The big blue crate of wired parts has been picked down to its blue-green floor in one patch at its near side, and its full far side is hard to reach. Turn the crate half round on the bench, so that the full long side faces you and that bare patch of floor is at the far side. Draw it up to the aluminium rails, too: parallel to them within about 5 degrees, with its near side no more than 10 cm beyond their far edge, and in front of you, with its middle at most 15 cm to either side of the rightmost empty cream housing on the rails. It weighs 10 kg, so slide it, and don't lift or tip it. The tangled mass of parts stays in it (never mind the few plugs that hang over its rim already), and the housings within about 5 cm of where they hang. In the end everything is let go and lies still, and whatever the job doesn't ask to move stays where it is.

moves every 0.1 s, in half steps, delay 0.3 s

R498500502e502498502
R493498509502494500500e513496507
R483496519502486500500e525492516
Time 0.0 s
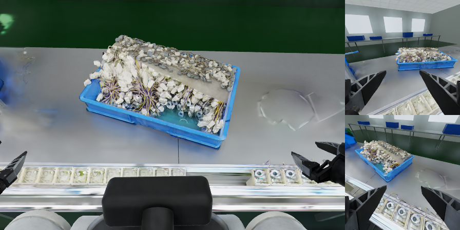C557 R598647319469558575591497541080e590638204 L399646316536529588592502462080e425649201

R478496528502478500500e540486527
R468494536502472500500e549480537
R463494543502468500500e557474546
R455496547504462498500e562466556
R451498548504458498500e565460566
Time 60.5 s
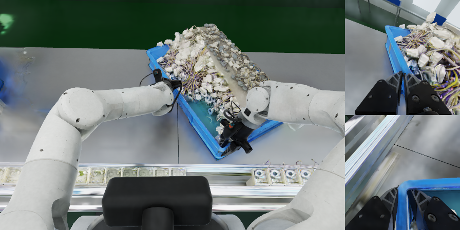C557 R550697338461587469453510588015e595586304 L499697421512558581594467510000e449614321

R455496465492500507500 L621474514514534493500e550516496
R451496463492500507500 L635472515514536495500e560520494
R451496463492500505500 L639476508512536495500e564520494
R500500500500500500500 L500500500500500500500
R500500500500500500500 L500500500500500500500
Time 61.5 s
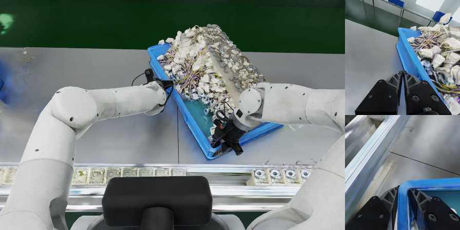C557 R544697337459587471457510590016e593584304 L491698422507558581595471513000e445613321

hold
R490502499 L508496505500502500500
R484502501498498502500 L521492513502504498500
R482500503 L529488516502504496500
R486498503 L525494510
R483496493 L528494502502504498500
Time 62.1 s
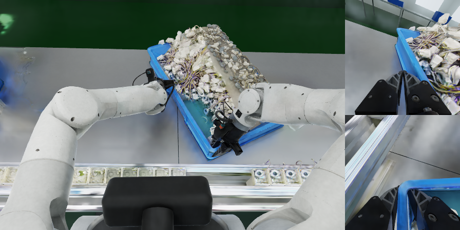C557 R544697337460587470457511590015e593584305 L492697422508558581595471512000e446613321

R479494485500496506500 L532494496502506498500
R483494485500496506500 L528496496
R477494480498496506500 L530494498502506498500
R470494474496496506500 L540490497504510496500
R464494468494498506500 L550490496504514496500
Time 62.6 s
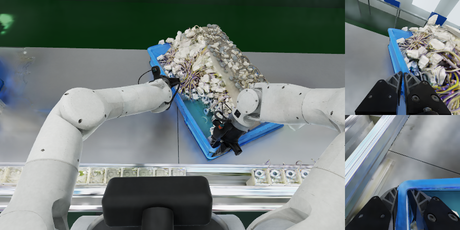C557 R544698337461587471457511589014e592585305 L498695424511557581595469508000e450614321

R457494465495498508500 L560488496506518496500
R455494463495498510500 L564486496506518494500
R453492461493498511500 L588484498508524493500e526504498
R455492461493500509500 L588484498508524495500
R442492450491500509500 L616480498510532493500e540508497
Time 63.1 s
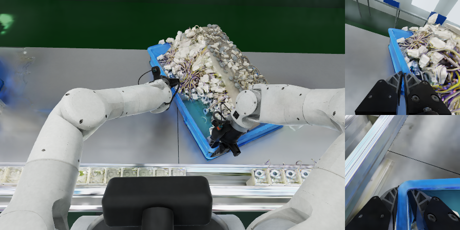C557 R542698337461588473458509590015e592584305 L498696424511557581595471507000e450614321

R451492455491498509500 L600482495507524491500
R428492439489500513500 L642476496511536489500e550512494
R440492448489500511500 L636484490509536491500e548514495
R415488428485500517500 L648480492509538489500e554516494
R444490444489496513500 L621486485505528492500
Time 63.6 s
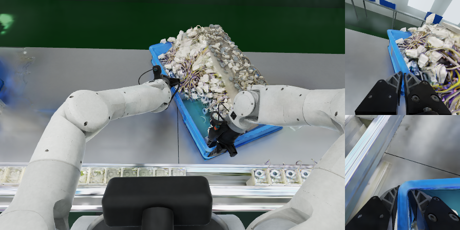C557 R543698339462589476462509592015e593584305 L498696425512556582596474503000e451615321

R456490441487494511500 L700474488511546485500e574522491
R445490434487496511500 L633494477503528492500
R458492443489496509500 L707484479507544485500e581526488
R432490423485498513500 L638500472501528492500
R436490422485496513500 L694494468503540488500e573524487
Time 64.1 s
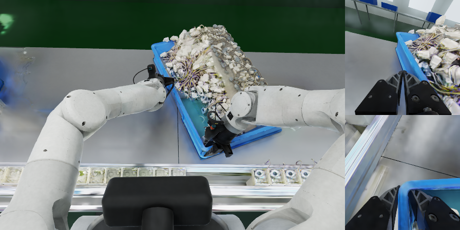C557 R538698338459589478466508594016e593584305 L496695429513554583597477500000e450615321

R432488421485496515500 L636506464499526492500
R447488432487494513500 L690500459501538486500e569524485
R412486396479492521500 L661512451497530488500e555520488
R436488414483492515500 L663510450497530488500e557520486
R445488430487496511500e496494500 L638508460497526492500
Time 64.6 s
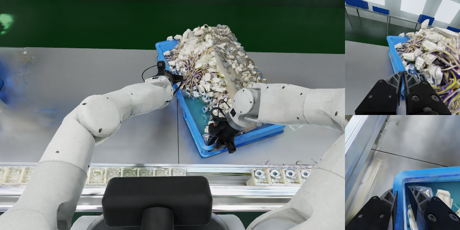C557 R539698339460589480469508595016e593584304 L503693432518551584597479492000e457618320

R425486405481492517500 L725508446497540486500e591534478
R500500500500500500500 L500500500500500500500
R500500500 L500500500500500500500
R489496491 L483510493
R502498506 L468504502500494502500
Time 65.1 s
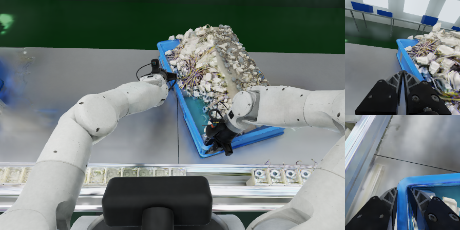C557 R540698341460590482473507596015e593584304 L496692435513550586598482496000e455618320

R500498506
R500498506
R500498506
R500498506
R500498504
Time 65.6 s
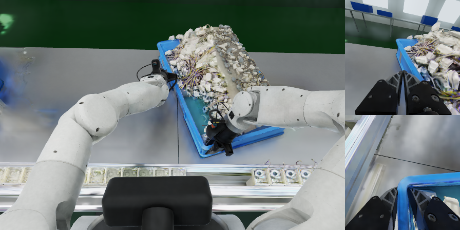C557 R539698340459589481472508596015e593584304 L495693434512550586598482496000e455618320

R498498502
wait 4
R490496501 L508508497498502498500
R482494501500498500500 L522514492
R478492500 L531520490498502496500
R482494497498496500500 L535520487498504496500
R487498489496496502500 L533512490500504496500
R485498481496494504500 L537502489500506496500
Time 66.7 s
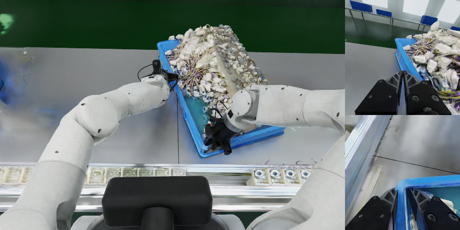C557 R537697341458589482473507596015e593584304 L498694433513550585598481496000e457619320

R484498479496494504500 L533500492498504496500
R480496473496494504500 L533498492498506496500
R474496468494494506500 L543496491498508494500
R467496462493494509500 L553496488500512494500
R461496459491496509500 L563496486500514494500
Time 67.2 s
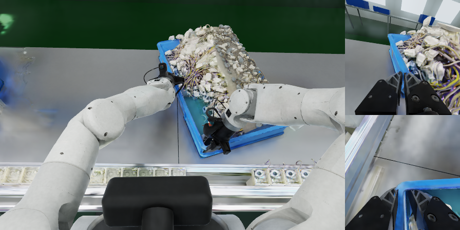C557 R537697341459590481471507595015e592583305 L504695432516551585598479494000e460621319

R459496457491496509500 L567496483500516494500
R453494453491496511500 L575496483502520494500
R436494438487496511500 L581496478502522494500
R429494435487494513500e491502509 L600496473501526492500e524504494
R444494446489494513500 L587498478500522494500
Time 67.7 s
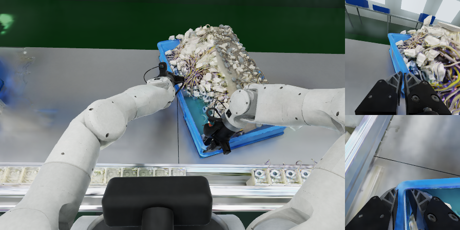C557 R536697340459590483473506596015e592583305 L504695432517551584598479493000e460621319

R450492447487492511500 L592498471499524492500
R433492435485494515500 L590500470499526492500
R440494440487494513500 L588502470499526492500
R442492442487496511500 L590502468500524494500
R433494433485498511500e489500509 L616504462502530496500e530508492
